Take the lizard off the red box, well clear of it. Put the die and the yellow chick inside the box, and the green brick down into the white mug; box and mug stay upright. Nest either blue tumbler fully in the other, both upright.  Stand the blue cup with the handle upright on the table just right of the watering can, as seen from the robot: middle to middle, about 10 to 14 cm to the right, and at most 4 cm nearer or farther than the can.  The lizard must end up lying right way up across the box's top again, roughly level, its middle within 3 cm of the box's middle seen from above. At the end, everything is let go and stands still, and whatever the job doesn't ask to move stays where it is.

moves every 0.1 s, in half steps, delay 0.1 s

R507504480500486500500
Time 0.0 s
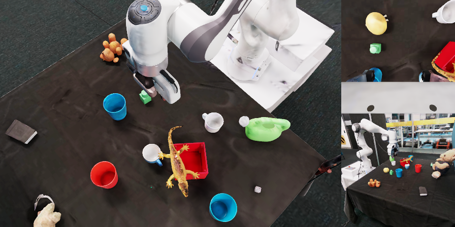C564 R486663353501600501436500577082e576580425

R514510460500474500500
R528518420500448500495
R534524387498430501495
R538528359498416501493
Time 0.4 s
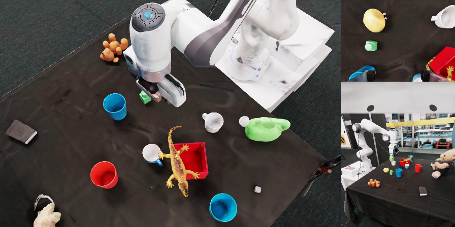C564 R492666343501600501419500558076e574581421

R537532347498408501495
R535534343498406501493
R533536342498404501495
R531538347498406501494
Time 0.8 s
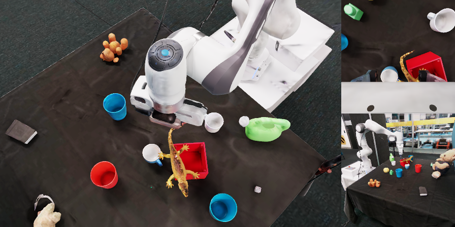C564 R499670324501600501402501520069e569583413

R528540351498408501500
R517538383499426503500
R509534410499446503500
R500526442499464503500
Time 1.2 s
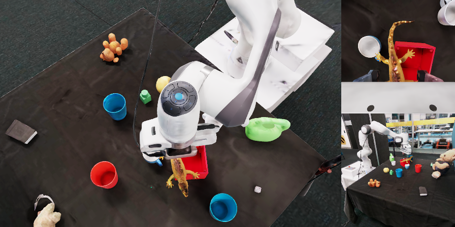C564 R505678305502600500402502479065e563587403

R495516461499474503500
R492504475500484504500
R493496483500490504500
R495494487500492504500
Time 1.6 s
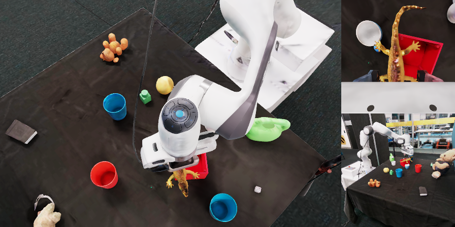C564 R505679302502600501404502473065e561589400

R497494488499494503500
R498496490499494503500
R498496490499494503500
R497498493
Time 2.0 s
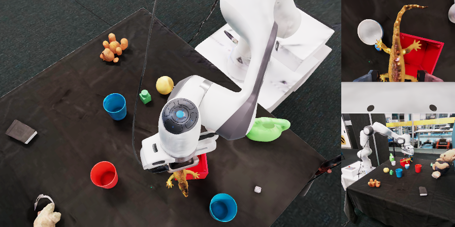C564 R504679301501600500404501471065e561589399

R497500493
R498502494
hold
hold
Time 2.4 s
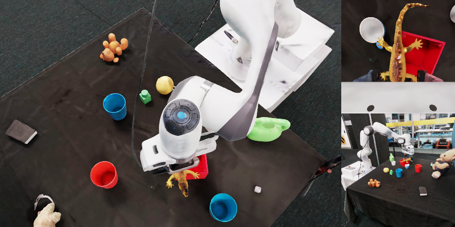C564 R504679300500600500405500470065e561590399

hold
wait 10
R501514502
R501530502
R501548502
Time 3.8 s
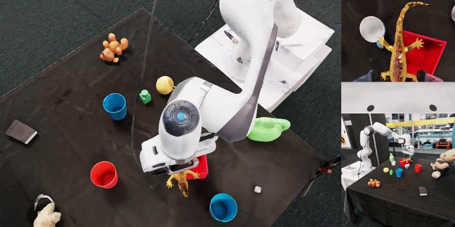C564 R504680300500600500405500470065e560590398

R502562504
R502566506
R502560506
R503546507
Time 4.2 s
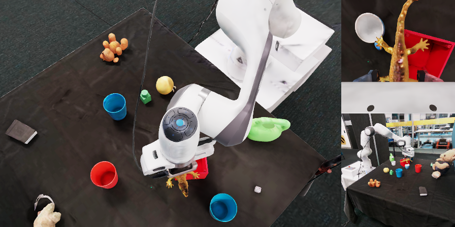C564 R504688300500600500405500469065e558592396

R503532507
R503518507
R503508507
R504504509501500502495
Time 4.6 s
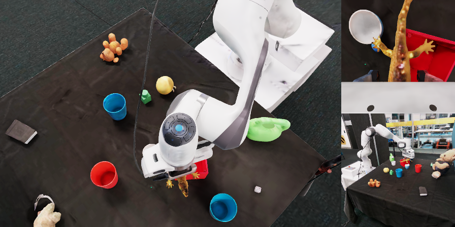C564 R504691299500600500405500469064e557593395

R504504509501500502495
R504504509500502500490
R506504509500502500490
R506504509500502500490
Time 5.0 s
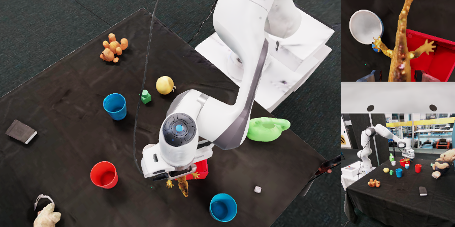C564 R504692300500600500405500469050e557593395

R503502507500502500490
R502500506500502500490
R502496504500502500490
R502494504500502500490
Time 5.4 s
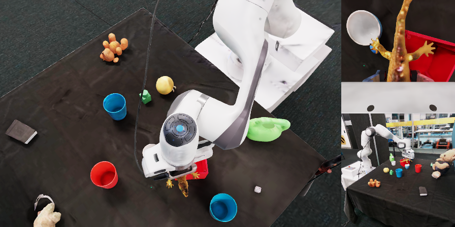C564 R504692300500600500405500469037e557593395

R502494504500502500490
R502494504500502500490
R501496502500502500495
R501496502500502500495
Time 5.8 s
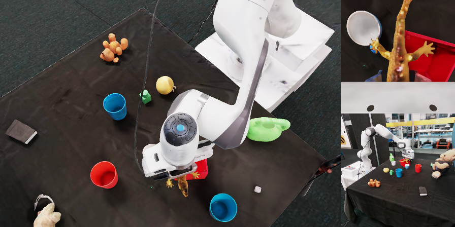C564 R504692300500600500405500469034e558592396

R495476504500502500495
R492454507500500500505
R464434528
R436422550
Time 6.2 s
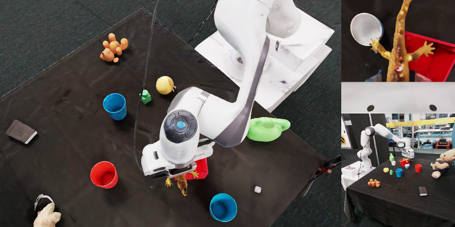C564 R503688301499600499405499470034e558591398

R401440575
R376464589502496495500
R364490594501496493500
R363506593501496493500
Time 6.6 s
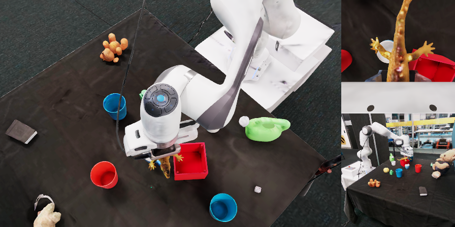C564 R484680317496600501404497472034e558589403

R364510585499494492500
R366512578499494492500
R362514574498494490500
R358516571498494490500
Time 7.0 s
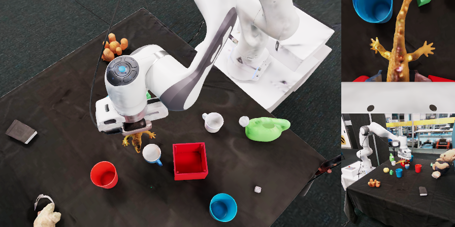C564 R467680332496600501404496473034e553590406

R354518570498494490500
R352518571498494490500
R350520572496494491500
R350520572496494491500
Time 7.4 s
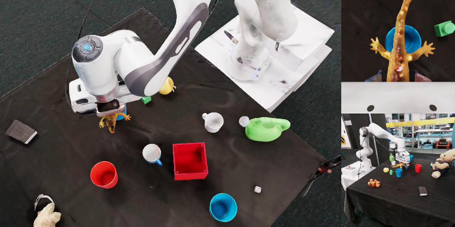C564 R447680347496600502404497473035e545593407

R348520573496492491500
R348522573496492491500
R351542569497492493500
R356564565497494493500
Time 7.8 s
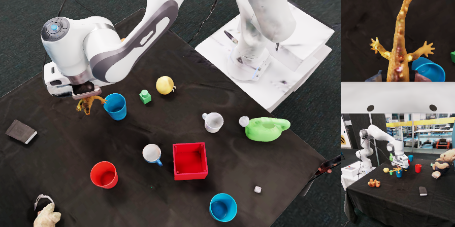C564 R426681362497600502404498473035e534600407

R387604542494494491500
R418634521494494491500
R450626499495492493500
R467604488494492496500
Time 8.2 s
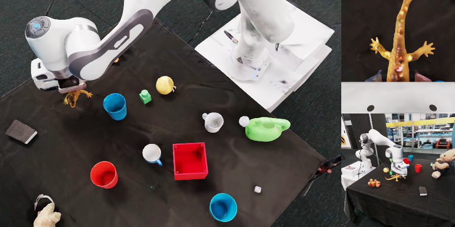C564 R414695370499600503404500473035e524610407

R478568483494492496500
R482542483492492497500
R484522483492494497500
R485516484492494497500
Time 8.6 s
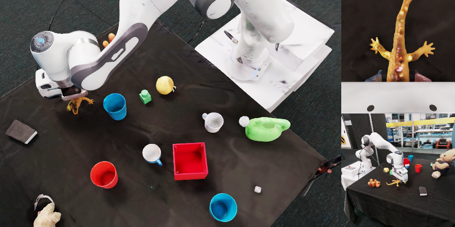C564 R413702370499600503404500473035e521614406

R485516484492494497500
R488518486492494497500
R488520486492494497500
R488520486494494496500
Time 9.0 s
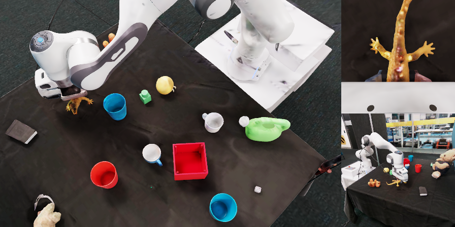C564 R413702369499600502404500472035e520615406

R487518488495494498500
R488514492
R492508497
hold
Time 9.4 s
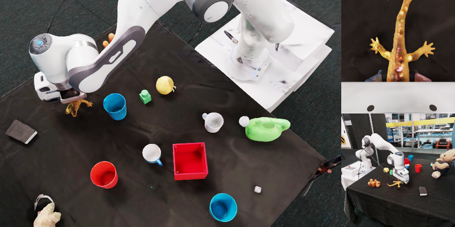C564 R411705368500600500405500470035e519617405

R502496504
R503494503
R507494501
R507496501
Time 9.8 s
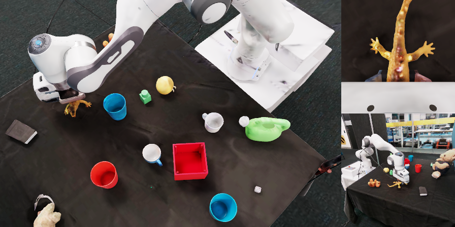C564 R411705368500600500405500470035e519618406

R507496501
R507496501
R505496502
R505496502
R505496502
R505496502
R505498502
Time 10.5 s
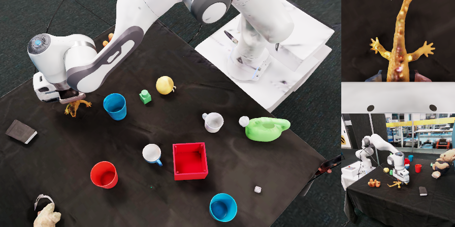C564 R411704368500600500405500470035e519618406

R505500502
R505502502
R505502502
hold
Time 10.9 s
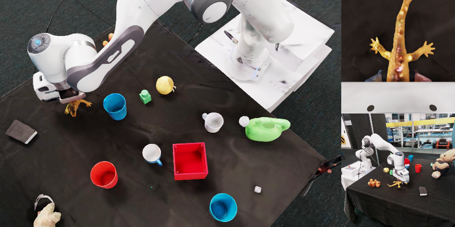C564 R411704368500600500405500470035e519617406

hold
hold
hold
hold
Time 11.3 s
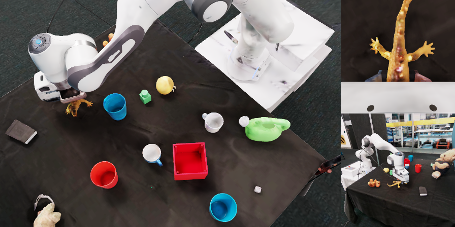C564 R412704368501600500405501470035e519617406

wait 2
R492518497
R486536493
R486544493
R484548492
R484540492
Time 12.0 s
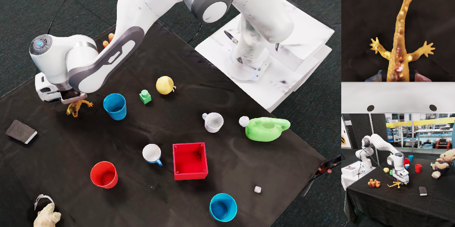C564 R412707368501600500405501470035e519618406

R484528492
R484518492501500502522
R484516492501500502522
R484516492501500502513
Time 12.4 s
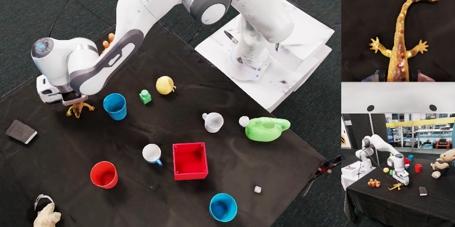C564 R412709368501600500405501470055e518619405

R484516492
R484514492
R486510493
R490506496
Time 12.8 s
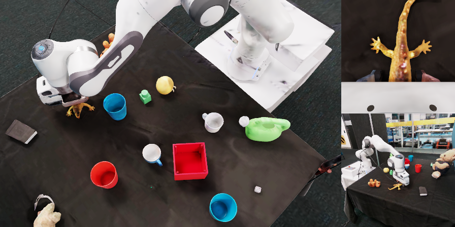C564 R411711368500600500405501470056e517620405

R500476500
R510446504
R520398507500498500500
R532358511501496497500
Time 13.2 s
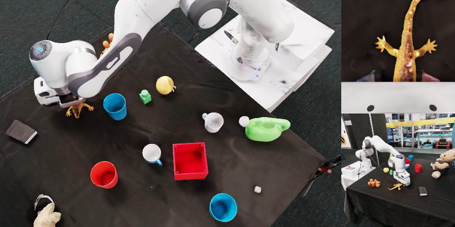C564 R409706367498600499405498470056e519618405

R579346513502476495500
R622354517502458495500
R671398521505440496500
R707440530507430495500
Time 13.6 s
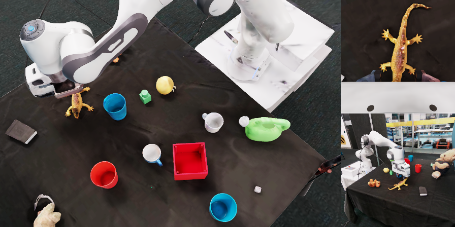C564 R419686365499600498413498452056e528606409

R728468535507424497495
R734482539506420500495
R733486543505420502494
R732486546503420503500
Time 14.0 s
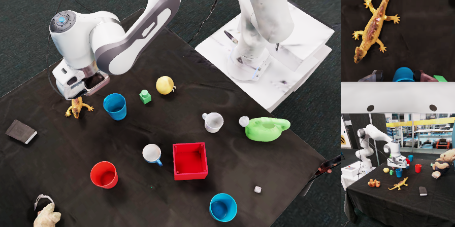C564 R447683365502600498438500422050e547591414

R713514545504426505500
R695544544504434505500
R643560539504454505500
R596566534503472503500
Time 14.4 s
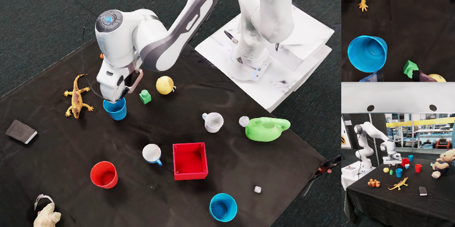C564 R470688367501600499464499407049e560584418

R558552530503484503500
R535536527503490501500
R526520522503492501500
R520512518503494501500
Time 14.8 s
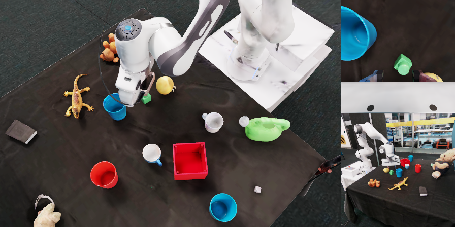C564 R473693369501600499467499406049e562583419

R518508517503494501500
R518508517
R518508517
R518508517
R517506515
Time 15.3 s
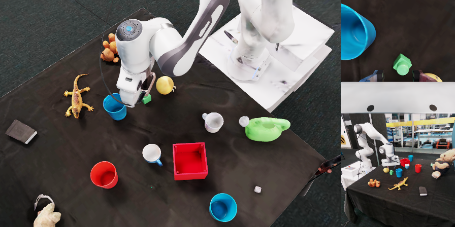C564 R474695370501600499469500405049e563583419

R514500514
R509494511
R506490509
R504488505
